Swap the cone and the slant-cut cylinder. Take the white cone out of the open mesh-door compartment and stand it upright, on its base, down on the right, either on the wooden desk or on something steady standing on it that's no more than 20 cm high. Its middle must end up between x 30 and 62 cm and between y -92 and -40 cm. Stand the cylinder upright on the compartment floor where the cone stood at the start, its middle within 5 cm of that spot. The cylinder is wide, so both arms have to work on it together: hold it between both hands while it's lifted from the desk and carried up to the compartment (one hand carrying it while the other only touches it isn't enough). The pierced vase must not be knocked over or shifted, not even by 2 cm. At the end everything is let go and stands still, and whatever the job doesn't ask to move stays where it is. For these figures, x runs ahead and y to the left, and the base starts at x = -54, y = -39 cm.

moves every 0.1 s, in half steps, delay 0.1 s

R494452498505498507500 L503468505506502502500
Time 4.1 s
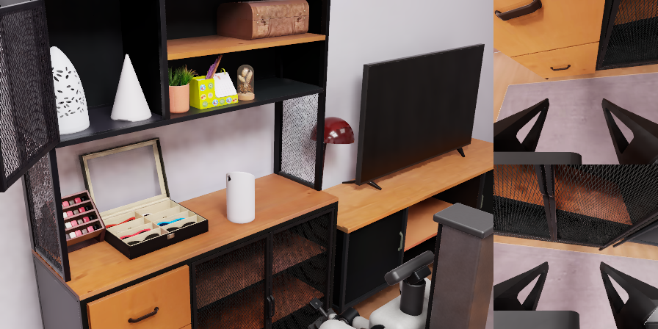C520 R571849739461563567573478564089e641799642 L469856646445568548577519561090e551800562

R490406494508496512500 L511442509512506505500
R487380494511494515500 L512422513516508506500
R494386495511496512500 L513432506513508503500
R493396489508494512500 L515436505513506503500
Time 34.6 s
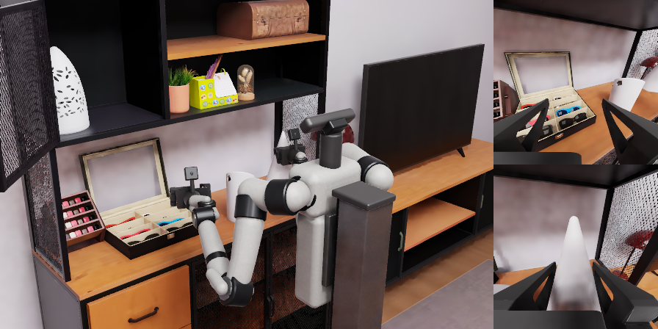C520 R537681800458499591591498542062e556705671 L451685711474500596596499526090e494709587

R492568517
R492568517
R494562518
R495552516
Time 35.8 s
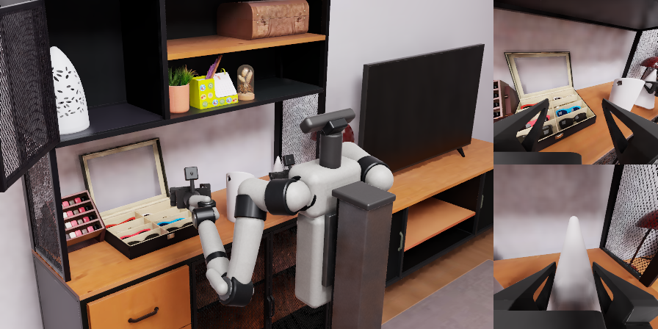C520 R533709806457500590590500543062e560705673 L451685711474500596596499526090e494709587

R503510502
R503510502
R503508502
R506504502
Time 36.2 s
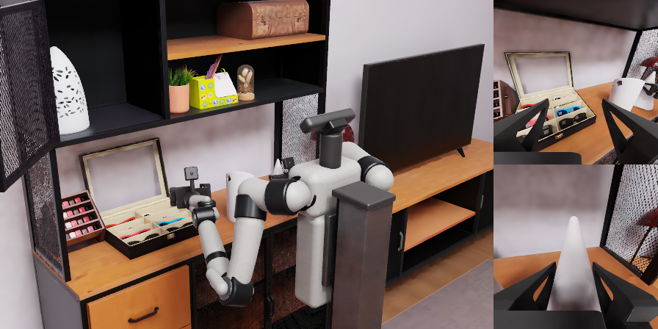C520 R533711806457500590590499543062e560705674 L451685711474500596596499526090e494709587

R506502502
R506502499
R506502499
R504502501
R504504501
R504502501
R503502500
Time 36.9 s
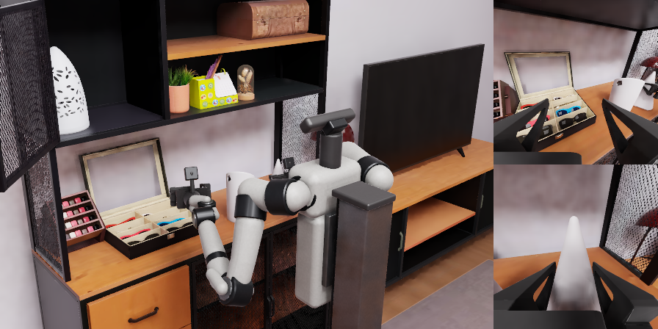C520 R533711806458499591591500542062e561706674 L451685711474500596596499526090e494709587

R503500500
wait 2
R502498501e518506503
R503494502e553516510
R498498499e581520516
R499504494e570516514
R505504496e538506506
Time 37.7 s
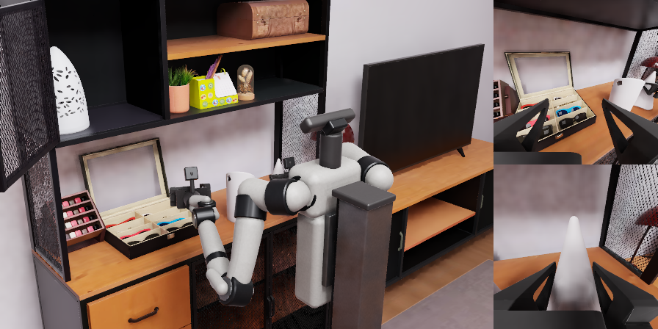C520 R533711806458499591591501542062e569708676 L451685711473500596596499527090e494709587

hold
R497500498
R494500498
R494500498
R497500498
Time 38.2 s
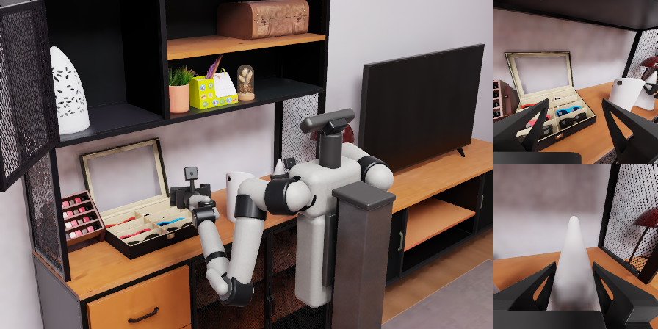C520 R534711806459499591591500541062e573709677 L451685711473500596596499527090e494709587

hold
hold
R498500499497498500519 L518512519500502500460
R498500499497498500519 L536528538500502500460
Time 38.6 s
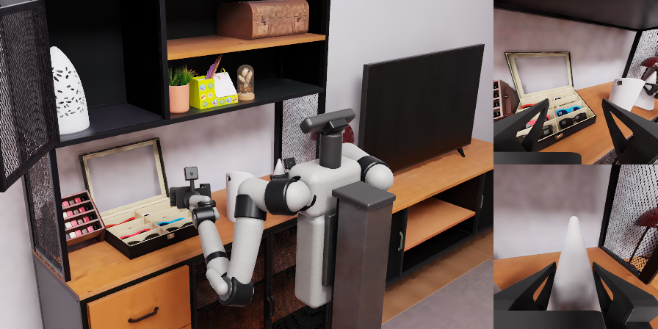C520 R534711806459499591591500541063e574709677 L451685711474500597597499526083e494709588

R500500500500498500517 L533532536500500500460
R510502477 L526524535502498501460
R520500455 L531524542502498501461
R520508455 L534526538500502500476
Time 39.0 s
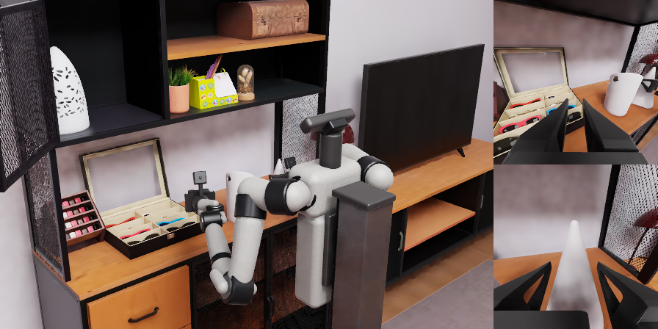C520 R535710804458498591591499542079e575710675 L458692718475500597597500525014e495710591

R521514453 L529524535
R522508446 L532524540
R518504453 L536524538e530512533
R515512451 L529526538e536514535
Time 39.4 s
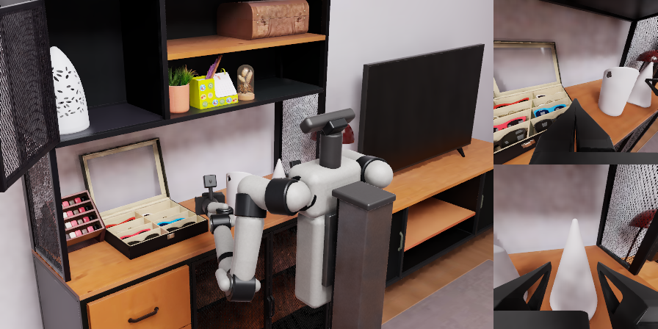C520 R540710794458498591591498542079e579715665 L466698726476501597597500524000e498711596

R510508442497496500500 L535528542
R507506448 L541530539500504497500
R487516452496492502500 L535526537
R463516446496486502500 L534526541e536506538
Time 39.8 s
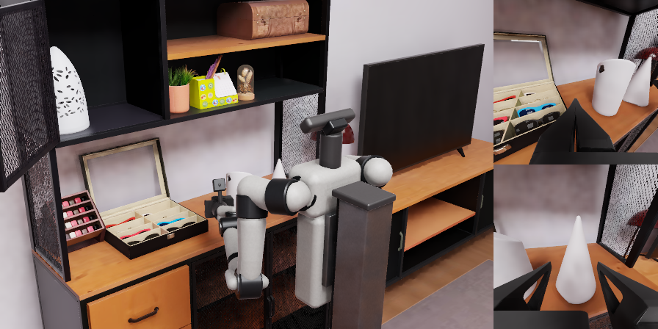C520 R542711785456499590590498544079e582718656 L473704733476501597597500524000e503713603

R461512452499486502500 L538524539e540508536
R462514461500488500500 L535520537
R454514462500486500500 L536526538500504500500
R451510462498484499500 L538530536
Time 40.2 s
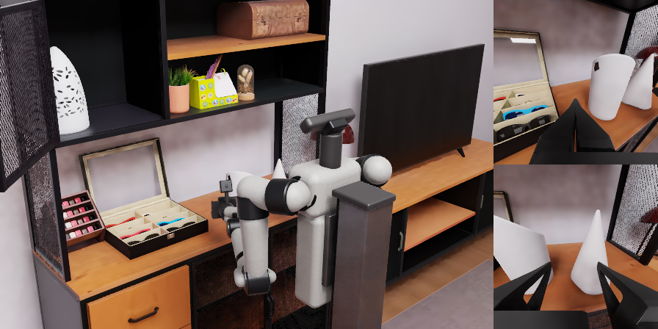C520 R533714776448499586586501552079e584719650 L479709740476500597597500524000e508714610

R477504480500492497500 L523510523e530502523
R481504485501494498500 L517500521e531502522
R476506482500492500500 L517508521
R475506480500492500500 L520514520
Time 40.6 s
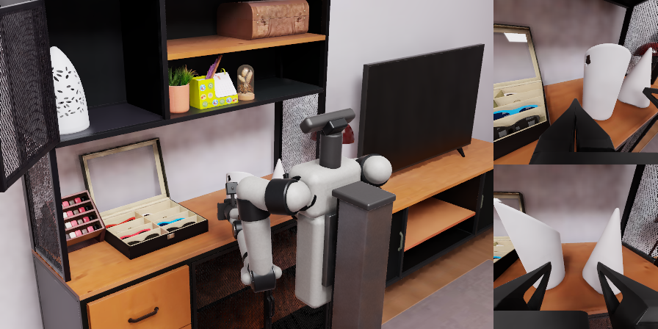C520 R527714771443499582582501557079e585719649 L483712745476500597597501524000e512714614

R482508484500494497500 L516514515
R484506488 L516504512
R487506490498496499500 L513504513e523500513
R489504491500496500500 L511506511e526500512
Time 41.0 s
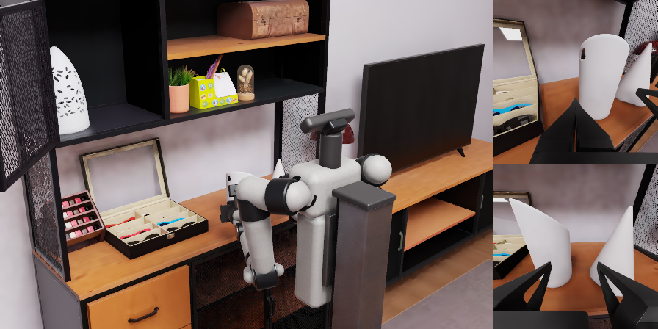C520 R523715768440499580580501560079e585719648 L486715748477501597597501523000e514714616

R489504491500496500500 L513506510
R486506489498494499500 L511508509
R490506493 L508508506
R496506495 L504500505
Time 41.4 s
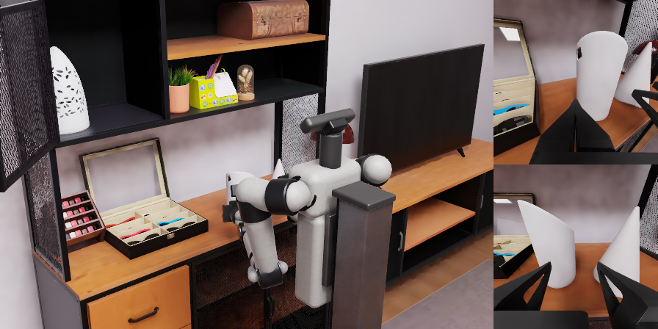C520 R521715767438498579579501562079e585719648 L488716750477501597597500523000e517714618

R498504496
R498506499
R500504500
hold
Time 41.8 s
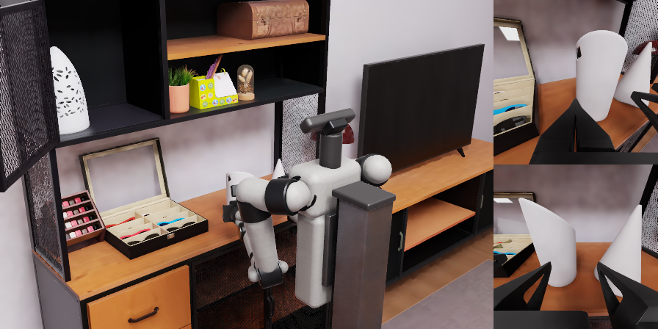C520 R521716766438499578578501562079e585719647 L488716750477501597597500523000e517714619

hold
hold
hold
R498500506500500500460 L498500506
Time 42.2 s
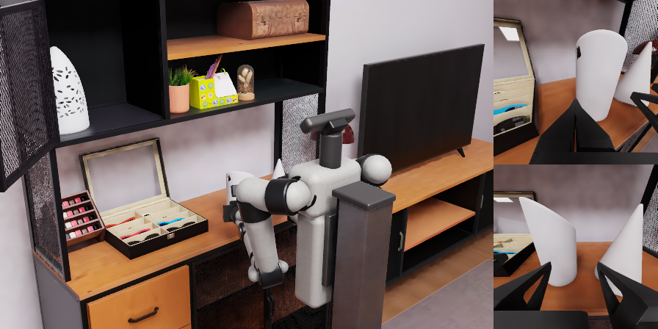C520 R521716766437499578578501563079e585719648 L488716750477501597597500523000e517713619

R495500514500500500460 L497500513
R490502520500500500460 L493500522500502500500
R486492527502502501460 L488494529
R480490543504502501470 L481492544
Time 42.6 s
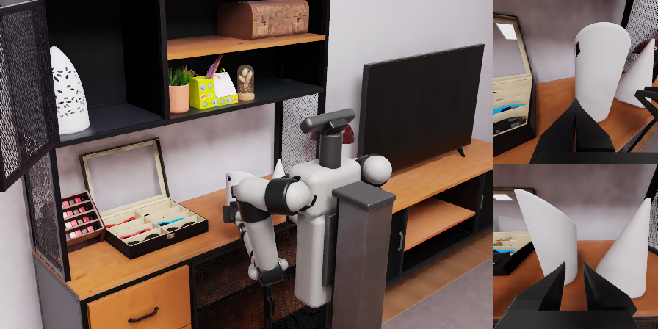C520 R519718768437501577577501563021e584718650 L487718753477501597597500523000e517712622

R475488556503502502487 L480492555
R470486562 L475488562
R468480561 L478484561
R478482539 L488484541
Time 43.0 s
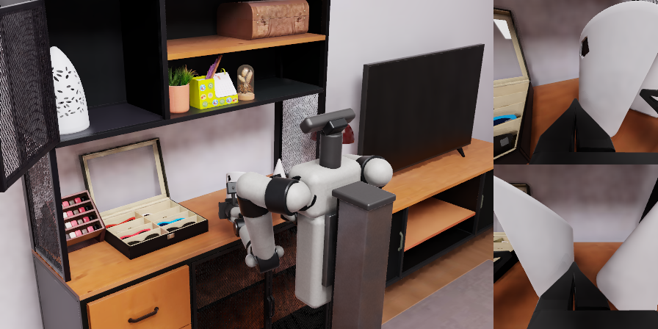C520 R514719778437501578578500563000e580717659 L483719763477502597597500523000e515707632

R483482532 L492486534
R483488532 L489492534
R482490534 L487500533
R484484528 L492486527
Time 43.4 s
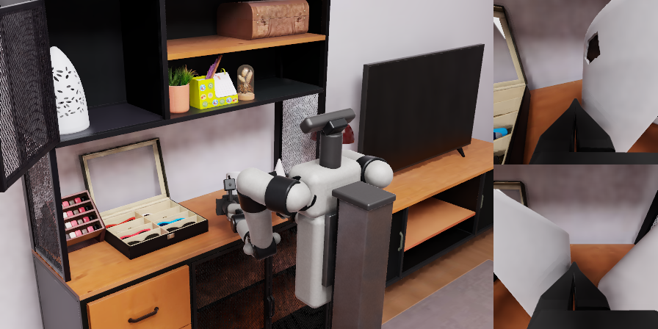C520 R510719784437501578578500563000e576714665 L480719770477502597597500523000e513702640

R483486515 L504486521
R485488506 L511492516
R483490499 L511498511
R489490501 L502496507
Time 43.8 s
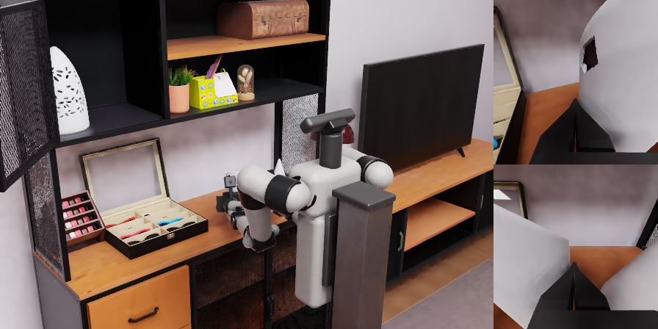C520 R508718786437500578578500563000e574713668 L481717773478501598598500522000e513698645

R488490499 L505494506
R484490495 L512494507
R479490494 L514496508
R479490494 L512496507
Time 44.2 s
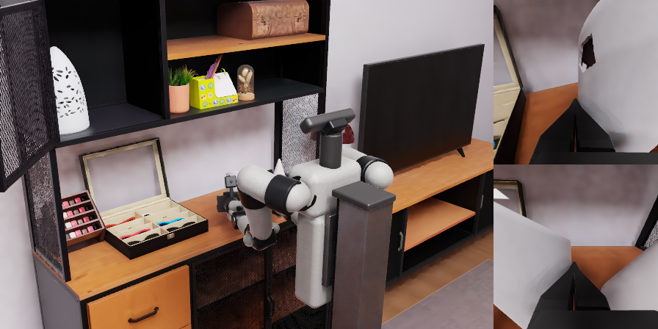C520 R508718786438500579579499562000e573713668 L481717774477501597597500523000e513697646

R480490493 L511496506
R480490493 L512496504
R480490493 L512496504
R480490493 L512496504
R480490493 L511494506
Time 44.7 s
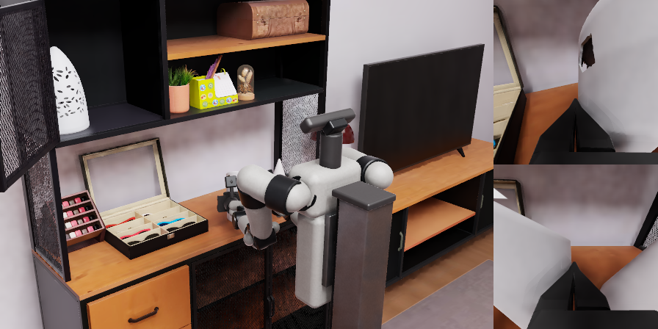C520 R508718786439500579579499561000e573713668 L481717774476501597597500524000e513697646

R482490494 L511494506
R480490493 L510496503
R480490493 L510496503
R480490493 L509494505
R480490493 L509492505
R480490493 L510494503
R480490493 L510496503
R480490493 L509494505
R480490493 L509490505
R480490493 L509494505
R479478494 L509482505
R481464495 L511468506
R479444484 L512448494
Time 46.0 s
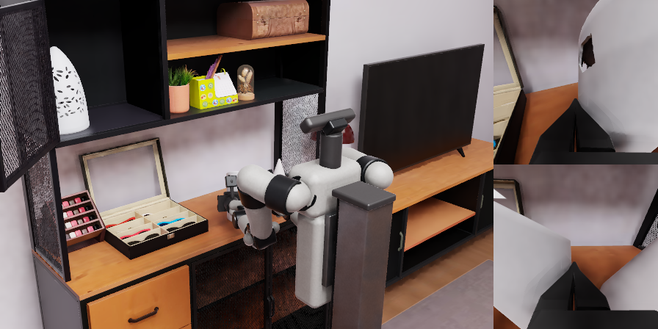C520 R508718787440501580580499560000e573713668 L482717774476502597597501524000e513697646

R478424473502494504500 L511434483
R477418452504492505500 L509426462506500499500
R479422436502490504500 L514434445
R482426428502490501500 L516434437501500498500
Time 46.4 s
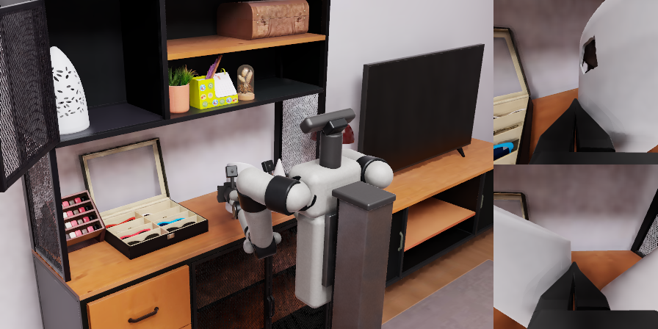C520 R508706782439501579579499561000e574714665 L482704769475500597597502525000e514702639

R483428427502490501500 L518438438
R485424428502490504500 L519434439501500498500
R485420428502490504500 L519432439e522522459
R479416429502490504500 L514426440502502497500e523518467
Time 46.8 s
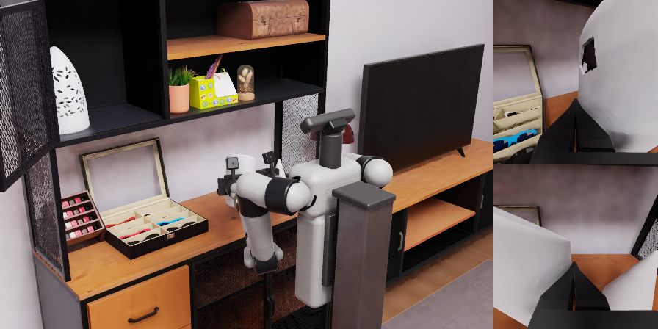C520 R508693770437502578578500563000e577716659 L482692756471501596596502529000e515709629

R475414430502490504500 L510420442504502498500
R469410436502490504500 L506418446501502498500
R464402439502488504500 L499414449501502498500
R451392445503486502500 L488404453503500500500
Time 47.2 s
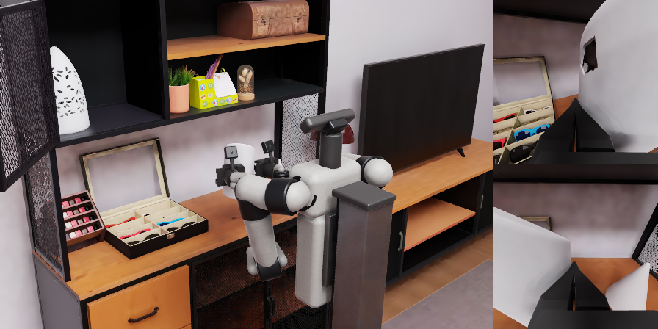C520 R505679758435502576576500565000e578716659 L480678744468502595595501532000e516711625

R448382450505486504500 L483398459504500501500
R442382450505486506500 L477394465
R439382451508486503500e464458573 L476394466503502500500
R439382451505486504500e424456543 L474390465503500500500e473468545
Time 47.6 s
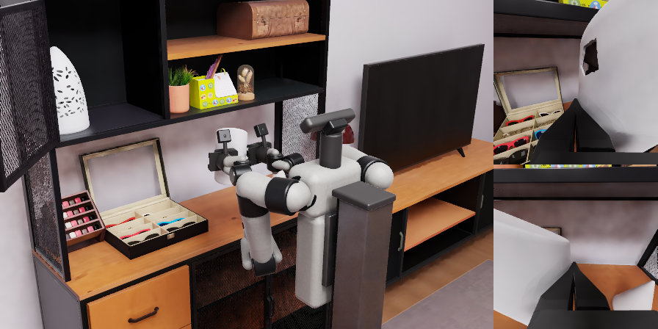C520 R497661751432502573573499568000e576711672 L472660735463502593593501537000e512708628

R442378451502486507500 L476386466506502499500
R441378449502486507500 L474386465506502502500
R441380449502486507500 L474390465504500501500
R442382451504488505500 L476390466
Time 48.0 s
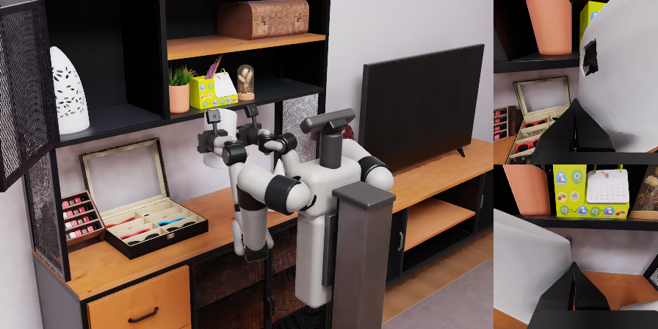C520 R487642744428502570570500572000e561702679 L463641727459502591591501541000e506701637

R443378449504488505500e409424511 L477386465506502502500
R443378449504488505500e409418503 L477386465505500504500
R443380449502486507500 L477386465505500504500
R445382447502486507500 L475386463503500502500
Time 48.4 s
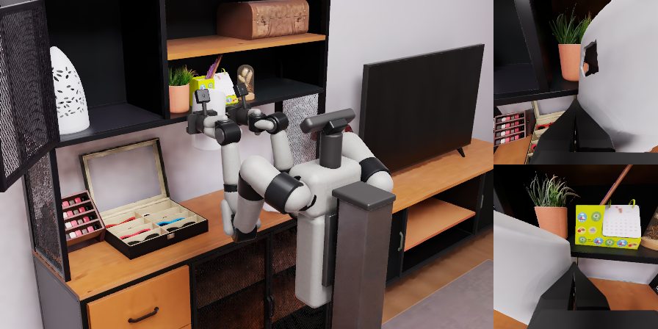C520 R478623737426502567567500574000e546688682 L455622719455503589589500545000e497689646

R447382447502486504500 L477388465
R453392453502490504500 L479394471504504505500
R453398453502492504500 L479404474502504504500
R452410458502494504500e448420475 L477416477e425418476
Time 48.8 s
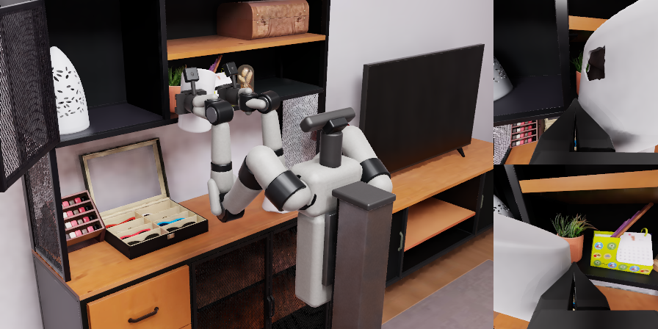C520 R468605730423501563563500577000e534672681 L447604711452501588588499548000e487674649

R451410455502494504500e451424472 L477414475499506504500e428418475
R464438458502490504500 L487434480501506506500
R483462469504490505500 L507462490504504505500
R494484485502494504500 L520486503502506504500
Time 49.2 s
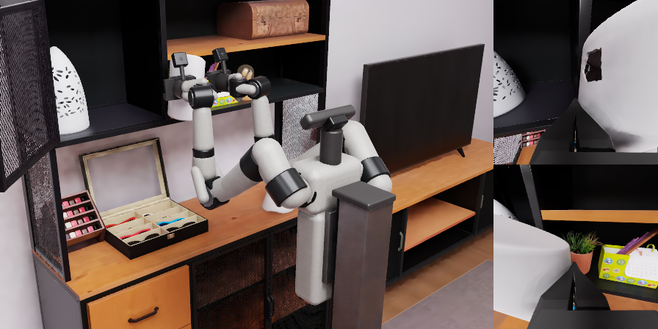C520 R462594726422502563563500578000e528661678 L440594707451502587587500549000e477663644

R493486487502494504500 L519490505502506501500
R494486485502494504500 L519488505502506504500
R494486485502494504500 L519490505502506504500
R494490485502494501500 L516492505502506501500
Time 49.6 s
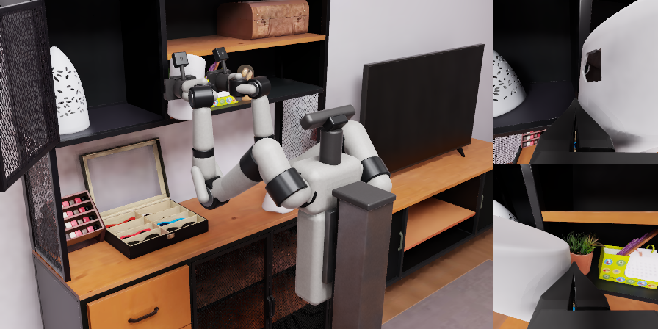C520 R462594726422501563563501578000e528661678 L440593707451502587587500549000e477663644

R493490487502494501500 L516492505502506501500
R493490487502494501500 L516492505502506501500
R492490484502494501500 L516492505502506501500
R492490484502494501500 L516492505502506501500
R492490484502494501500 L516492505500506503500
R492490484502494501500 L516492505500506503500
R492488484502494501500 L516492505502506501500
R492488484502494501500 L516492505502506501500
R494488485502494501500 L515492504502506501500
R492488484502494501500 L515492504502506501500 B500504501
R492490484502494501500 L516492505502506501500 B499509501
R492488484502494501500 L515492504502506501500 B499514502
R492488484502494501500 L515492504500506503500 B499518503
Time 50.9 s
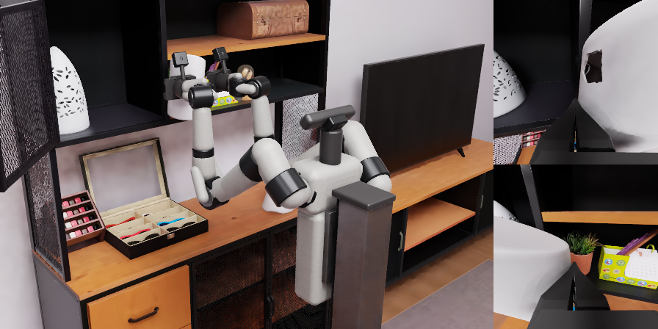C520 R461594726422501563563501578000e527661677 L439593707451502587587500549000e477663644

R492488484502494501500 L515492504500506503500 B499519503
R492488484502494501500 L515492504502506501500 B499519503
R492488484502494501500 L515492504502506501500 B499519502
R492490484502494501500 L515492504 B499519502
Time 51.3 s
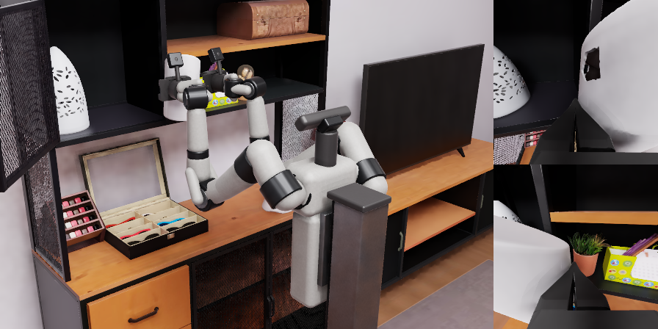C520 R458594723422501563563501578000e524661674 L436593704451502587587500549000e473662641

R492490484502494501500 L515492504 B499519503
R492490484502494501500 L515492504 B499519503
R492490484502494501500 L515492504 B499519503
R492490484502494501500 L515492504 B499519503
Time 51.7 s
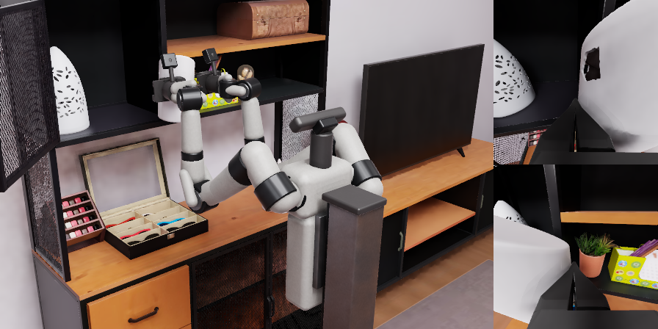C520 R453594719422501563563501578000e520661671 L432593700451502587587500549000e469662637

R492490484502494501500 L515492504 B499520503
R492490484502494501500 L515492504 B499520503
R492490484502494501500 L515494504 B499520503
R494490485502494501500 L515492504 B499519503
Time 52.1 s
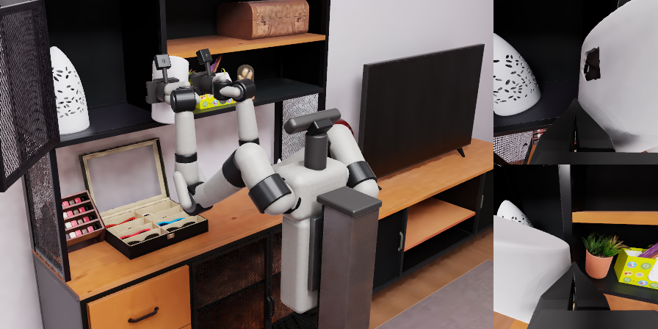C520 R449594715422501562562501578000e515661667 L427593696450502587587500550000e465662633

R494490485502494501500 L515492504 B499519503
R491490485502494501500 L515492504 B499519503
R491490485502494501500 L515492504 B499519503
R493490484502494501500 L515492504 B499519503
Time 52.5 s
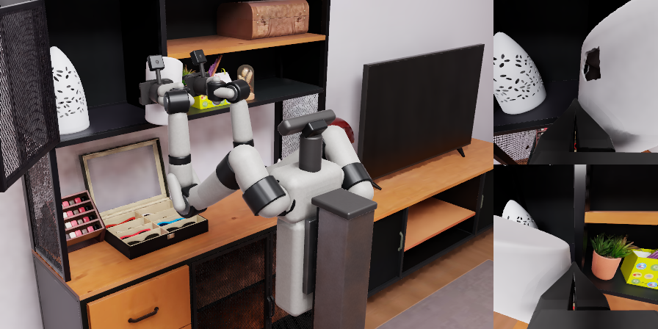C520 R444594711421501562562501579000e511661664 L423593692450502586586500550000e461662629

R493490484502494501500 L515492504 B498519503
R493490484502494501500 L515492504 B498519503
R493490484502494501500 L515492504 B498519503
R493490484502494501500 L515492504 B498520503
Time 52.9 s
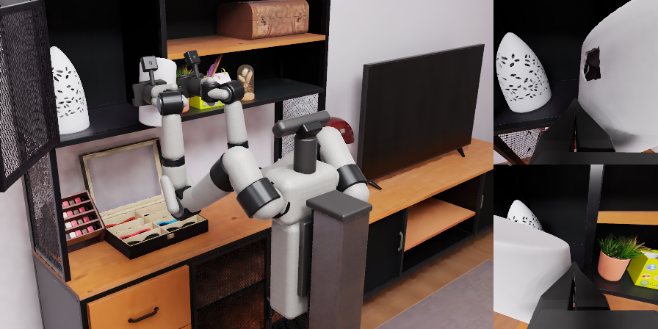C520 R440594707421501561561501579000e507661660 L419593688449502586586500551000e457662626

R493490484502494501500 L515492504 B499515502
R493490484502494501500 L515492504 B499510501
R493490484502494501500 L515492504 B499505501
R493490484502494501500 L515492504
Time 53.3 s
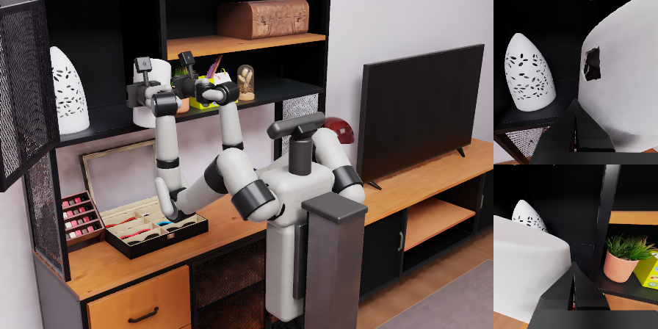C520 R436594704421501561561501579000e504661657 L415593684449502586586500551000e454662623

R493490484502494501500 L515492504
R493490484502494501500 L515492504
R475490503502498501500 L493492525502510501500
R455490520502502501500 L472494547502514501500
R459494515 L480496540499512502500
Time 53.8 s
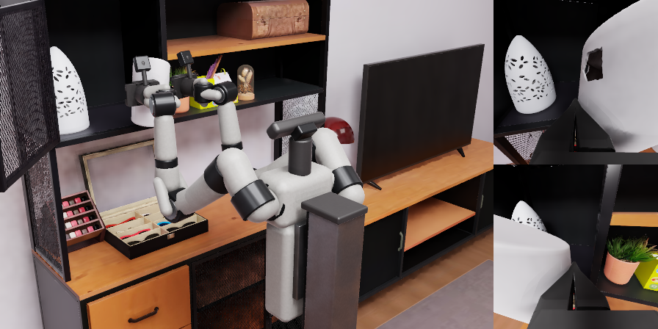C520 R434593706421501562562501579000e503660657 L413592686450501587587500550000e453662621

R463492514502502501500 L482494537499512502500
R458482523502506504500 L476484548502516504500
R463488514 L481490539502512501500
R461492512500502500500 L481496536500512500500
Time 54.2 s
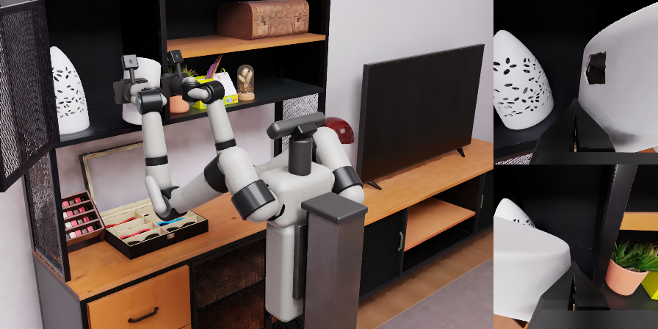C520 R427594712424501566566501576000e502657656 L405594694455502589589500545000e449659617

R455484523503504503500 L475486547502514504500
R461488512 L481488539500512503500
R465496508502502501500 L485496531500508503500
R466492511502504504500 L485490534503510503500
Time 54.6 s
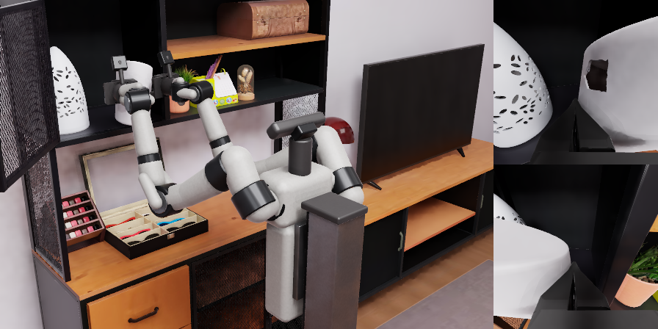C520 R421595718427501569569500573000e501653655 L398595701459502591591499541000e447655615

R471496504 L491494526502510501500
R482506493e504496508 L504506514500506503500
R490504490e507506511 L514506509502504504500
R485514496 L510514513
